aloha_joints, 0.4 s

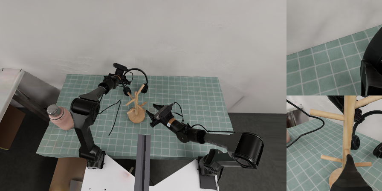R joints 60 78 -27 19 -34 -11, 230 8 254, 64 71 -30, 74 -67 -2, 46. L joints -13 108 -69 6 11 4, 492 199 162, 68 -13 -72, -31 -94 -12, 10. Camera -130 31 1024, 50 3 -87, 6 -100 0
[-0.226, 1.888, -1.211, 0.098, 0.190, 0.073, 0.10, 1.039, 1.354, -0.463, 0.329, -0.595, -0.190, 0.46]

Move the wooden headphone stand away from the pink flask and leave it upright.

[-0.221, 1.902, -1.229, 0.088, 0.235, 0.078, 0.00, 1.073, 1.402, -0.495, 0.341, -0.643, -0.222, 0.45]
